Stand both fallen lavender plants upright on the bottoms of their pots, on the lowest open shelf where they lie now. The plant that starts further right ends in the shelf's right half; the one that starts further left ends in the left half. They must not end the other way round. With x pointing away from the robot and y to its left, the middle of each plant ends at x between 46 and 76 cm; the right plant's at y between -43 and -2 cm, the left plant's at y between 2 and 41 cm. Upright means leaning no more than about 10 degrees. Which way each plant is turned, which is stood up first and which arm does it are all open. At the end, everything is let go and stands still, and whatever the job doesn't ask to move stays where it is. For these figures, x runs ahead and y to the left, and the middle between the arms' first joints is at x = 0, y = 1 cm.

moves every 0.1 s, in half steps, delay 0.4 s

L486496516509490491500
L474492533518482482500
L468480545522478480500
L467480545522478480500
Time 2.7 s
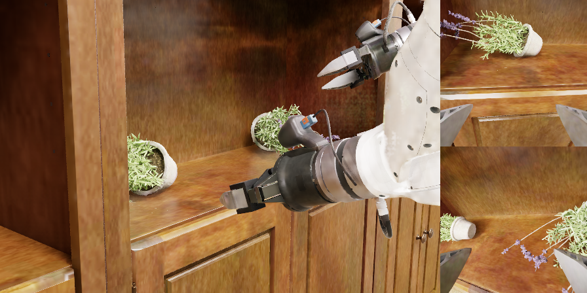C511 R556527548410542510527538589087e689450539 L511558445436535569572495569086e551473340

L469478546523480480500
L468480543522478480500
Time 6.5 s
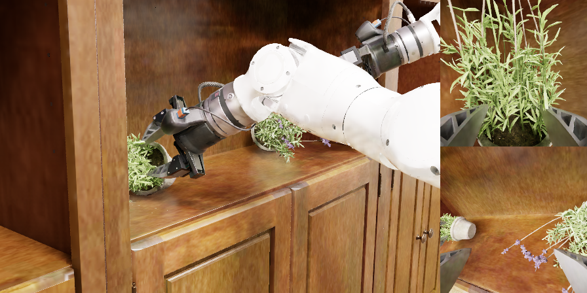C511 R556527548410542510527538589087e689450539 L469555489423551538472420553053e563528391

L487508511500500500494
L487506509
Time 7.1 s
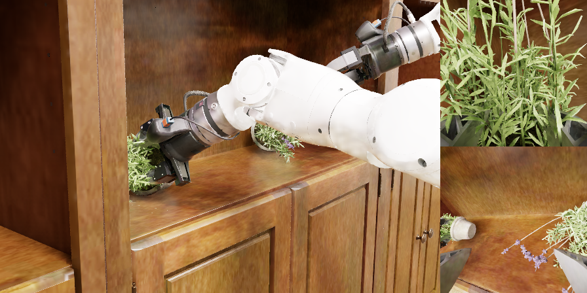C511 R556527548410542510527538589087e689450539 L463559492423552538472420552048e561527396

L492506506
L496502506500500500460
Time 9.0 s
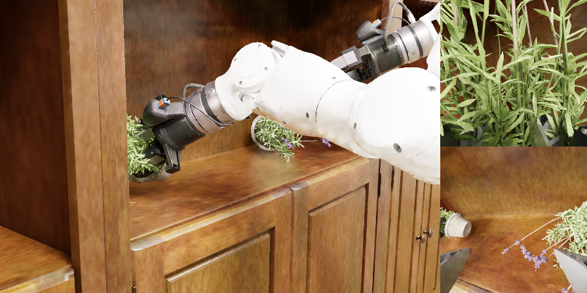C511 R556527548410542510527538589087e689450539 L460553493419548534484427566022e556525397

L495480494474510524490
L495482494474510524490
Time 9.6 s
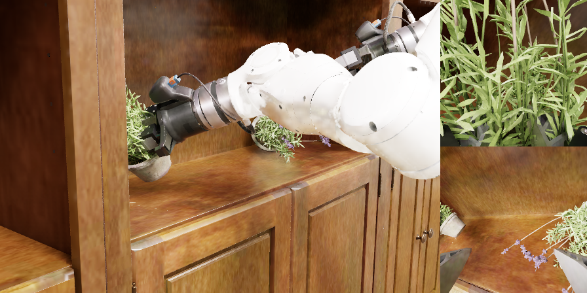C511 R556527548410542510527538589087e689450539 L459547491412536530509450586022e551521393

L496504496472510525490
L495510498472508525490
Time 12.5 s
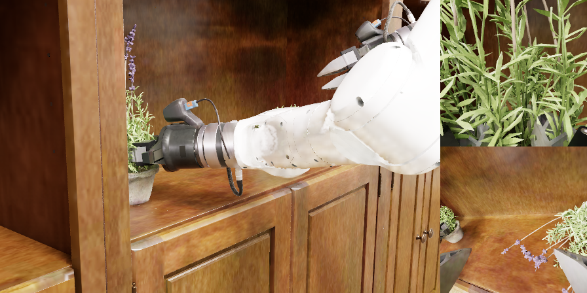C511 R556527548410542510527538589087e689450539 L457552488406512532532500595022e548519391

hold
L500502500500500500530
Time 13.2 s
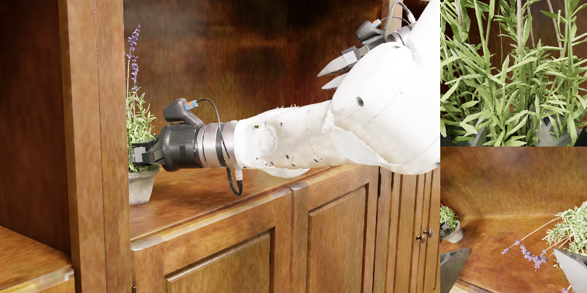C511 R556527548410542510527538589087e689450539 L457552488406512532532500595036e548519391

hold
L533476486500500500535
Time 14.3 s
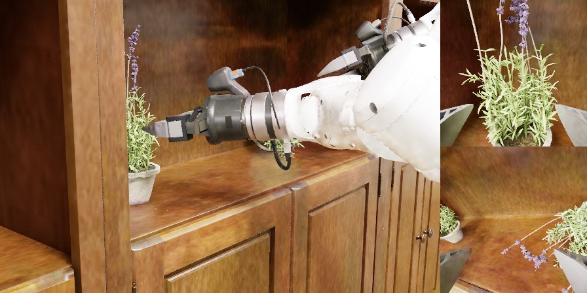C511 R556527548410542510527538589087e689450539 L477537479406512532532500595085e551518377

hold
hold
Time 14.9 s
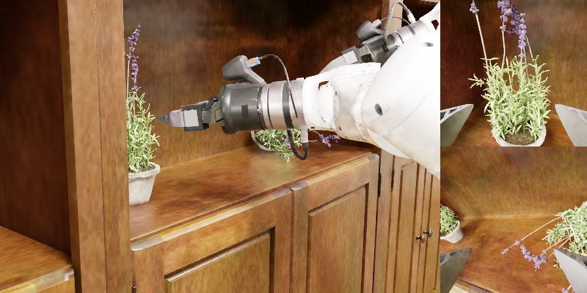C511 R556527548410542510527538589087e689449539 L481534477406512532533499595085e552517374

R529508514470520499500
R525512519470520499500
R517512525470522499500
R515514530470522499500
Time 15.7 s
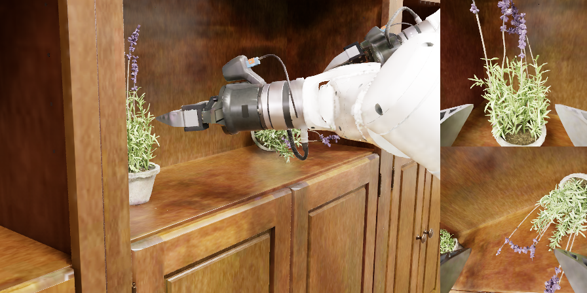C511 R562528554412545516543560567087e691446537 L481534477406512532532499595085e552517374

R489522555471522501500
R484522557471522501500
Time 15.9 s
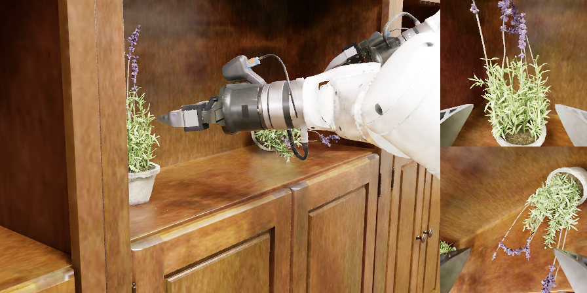C511 R563530557414547517548567557087e692448537 L481534477406512532532499595085e552517374

R478524560470524502500
R474524560470524503500
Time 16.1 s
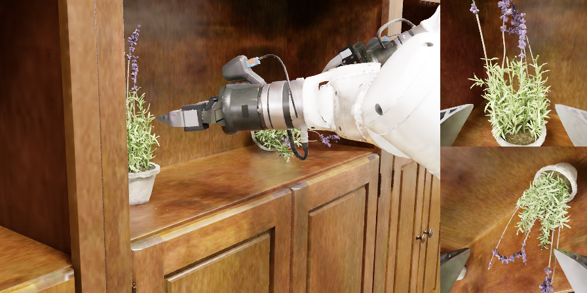C511 R562533562415549519552572545087e693454537 L481534477406512532532499595085e552517374

R473530554472520503500
R477534545476518501500
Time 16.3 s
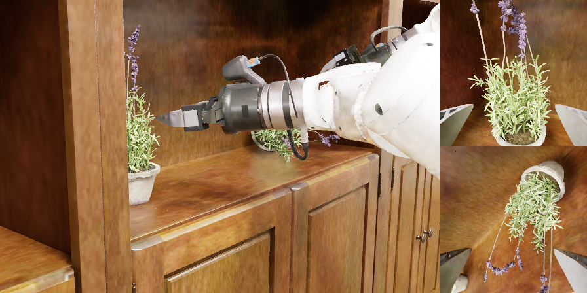C511 R561536567417552520556576533087e694465536 L481534477406512532532499595085e552517374

R483528537479514499500
R485522528484510499500
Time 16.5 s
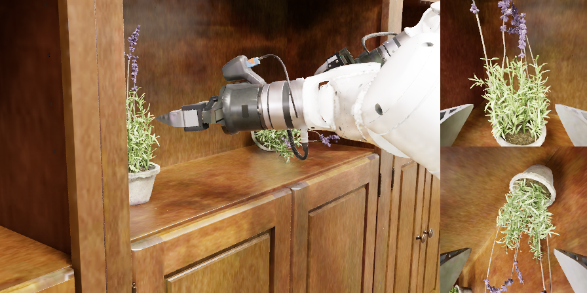C511 R559538573418554521557580520087e694480535 L481534477406512532532499595085e552517374

R487518524488510499500
R490518516491508500500
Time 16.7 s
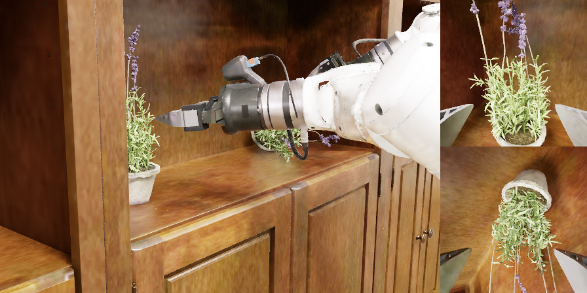C511 R556540578419555522558581508087e690489534 L481534477406512532532499595085e552517374

R491512513493506499500
R493510512493504499500
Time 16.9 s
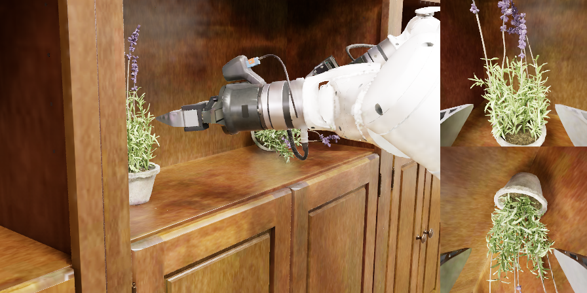C511 R554543582420556522558582500087e686493534 L481534477406512532532499595085e552517374

R492508511494504501500
R494512510493504499500
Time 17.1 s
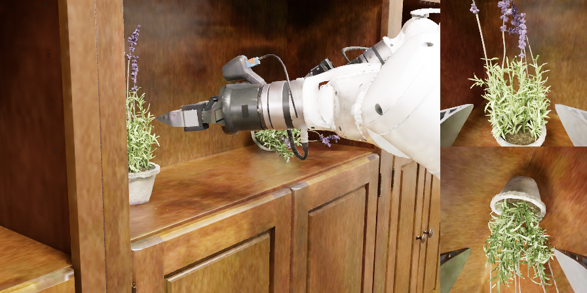C511 R552544584421557522558581495087e683495534 L481534477406512532532499595085e552517374

R494512510493504499500
R495508509
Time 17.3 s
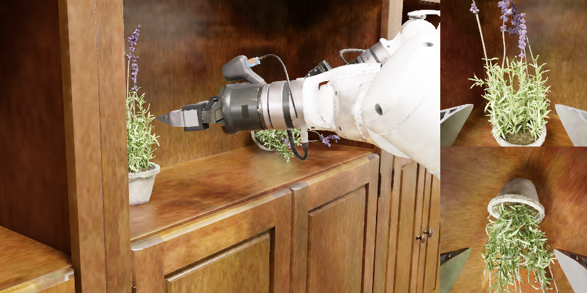C511 R551545585421558522558581492087e682497534 L481534477406512532532499595085e552517374

R499508503
hold
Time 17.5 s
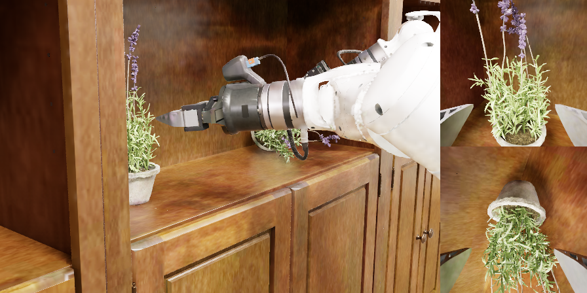C511 R551545586422558522557581491087e680498534 L481534477406512532532499595085e552517374

hold
hold
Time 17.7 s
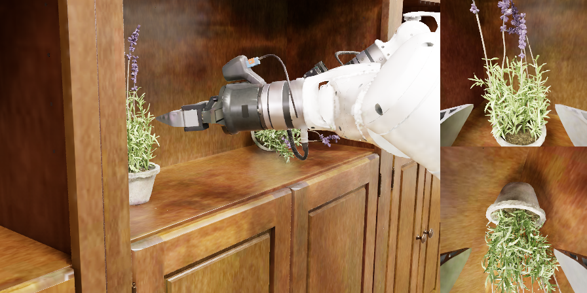C511 R550546588422559522557581487087e679499535 L481534477406512532532499595085e552517374

R481516503498504501467
R463530507496508500467
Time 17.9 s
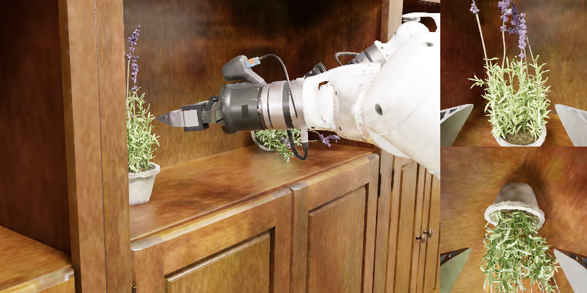C511 R550547588422559522557581487087e678499535 L481534477406512532532499595085e552517374

R454540507494510501480
R455540513496510500500
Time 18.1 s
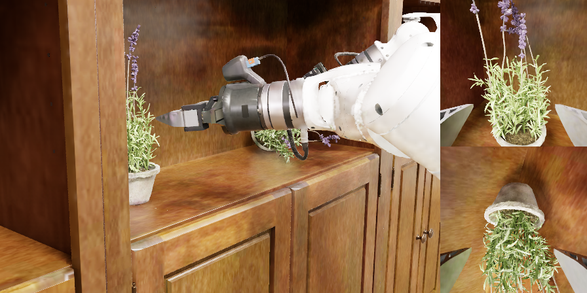C511 R550547588422559522557581487087e678499534 L481534477406512532532499595085e552517374

R472526507
R477522507
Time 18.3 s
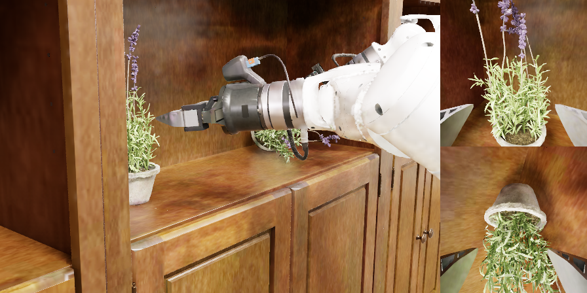C511 R547549588422559523557581485066e675501534 L481534477406512532532499595085e552517374

R475524512498504501500
R472526507
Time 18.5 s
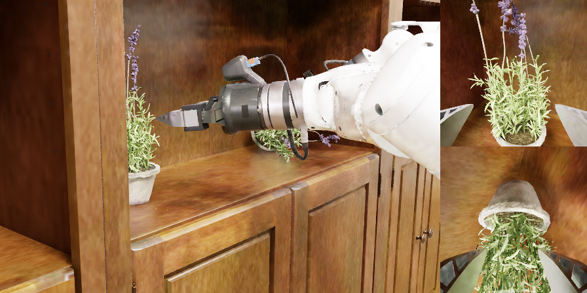C511 R544551589423559524556581483054e671503534 L481534477406512532532499595085e552517374

R483518506
R486512507500502500493
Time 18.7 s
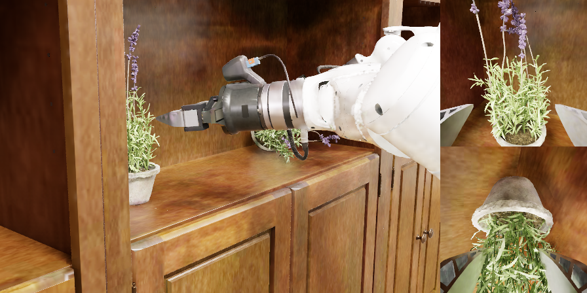C511 R539555590423559525556581481054e666506533 L481534477406512532532499595085e552517374

R486512507500500500493
R487512504
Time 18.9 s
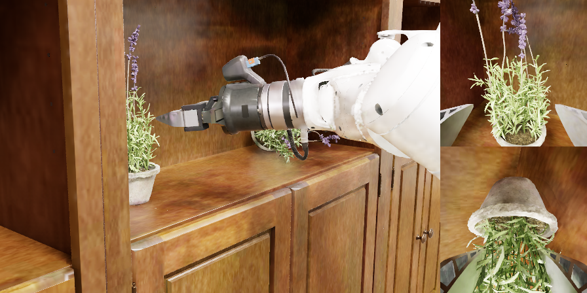C511 R537557591423559525555581479054e663507533 L481534477406512532532499595085e552517374

R489510505
R490510503
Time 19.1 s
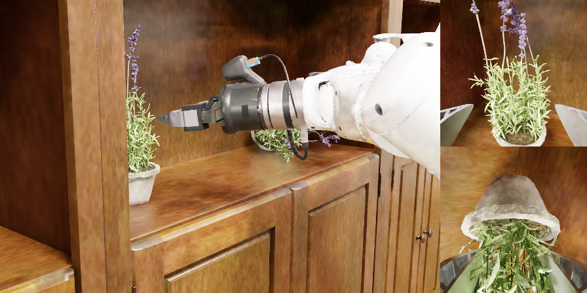C511 R535559591424559525555581479054e661507533 L481534477406512532532499595085e552517374

R490510503
R488510504
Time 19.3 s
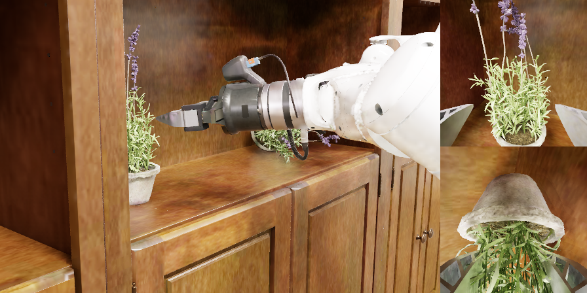C511 R533560592423559525555581479048e659508533 L481534477406512532532499595085e552517374

R492506502
R498502501500500500460
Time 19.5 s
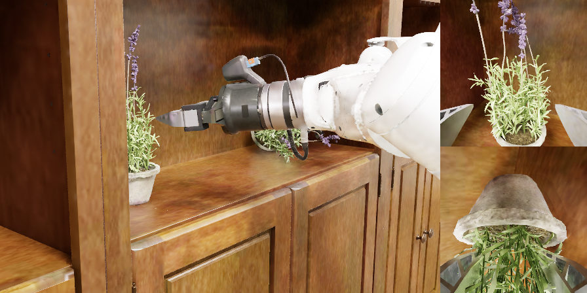C511 R532561592424559525555581479048e657508533 L481534477406512532532499595085e552517374

R501500502500500500460
R500500500500500500467
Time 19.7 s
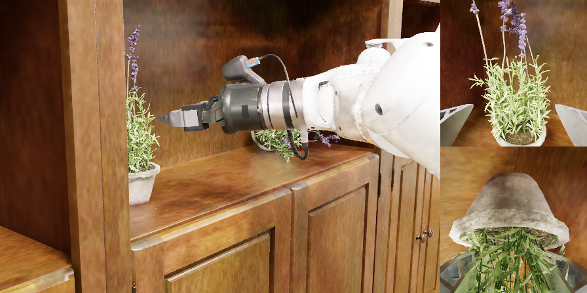C511 R531562593424559525555581479048e656508533 L481534477406512532532499595085e552517374

R504506498499500498479
R504506500499502498479
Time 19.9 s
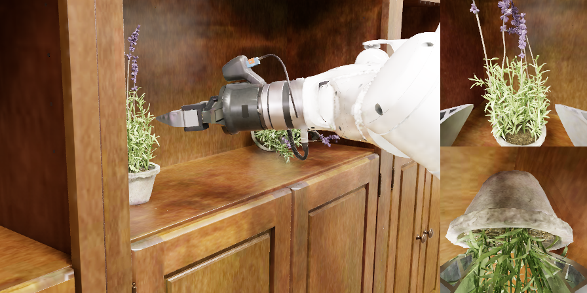C511 R530562593424559525555581479048e655508533 L481534477406512532532499595085e552517374

R502506499500502500479
R502504499
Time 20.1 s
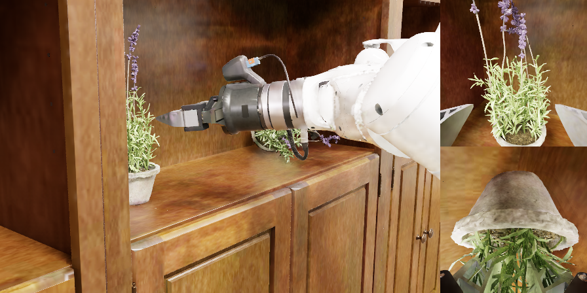C511 R530561593423559525555581479021e655508533 L481534477406512532532499595085e552517374

R502504499
R502504499
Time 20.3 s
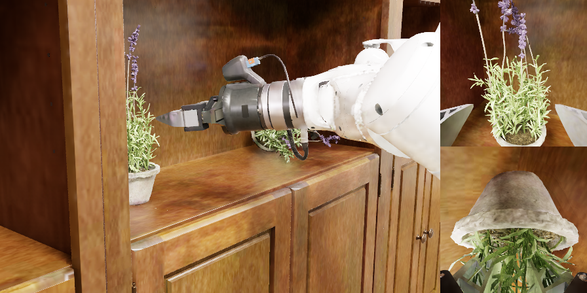C511 R530562593423559525555581479021e655508533 L481534477406512532532499595085e552517374

R502504499
R502504499
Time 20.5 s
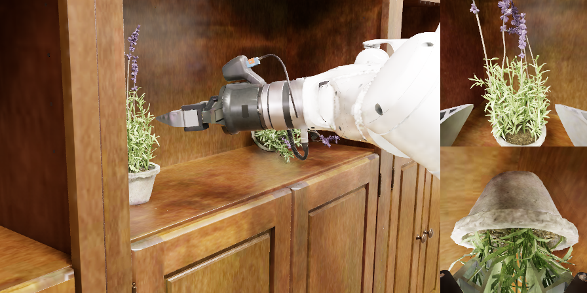C511 R530562593423559526555581479021e655508533 L481534477406512532532499595085e552517374

R502504499
R502504499
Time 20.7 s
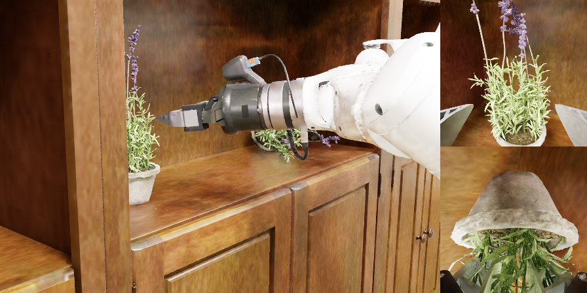C511 R530562593423558526555581479021e655508533 L481534477406512532532499595085e552517374

R502504499
R503478496486508503490
R503454496473516504490
R497444495470518508490
R492436497470520512490
R492446493469522513490
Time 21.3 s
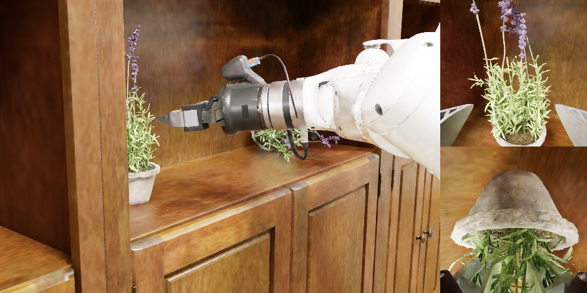C511 R530561593424559526554581476021e655509533 L481534477406512532532499595085e552517374

R492454488469522513490
R495464485470520512490
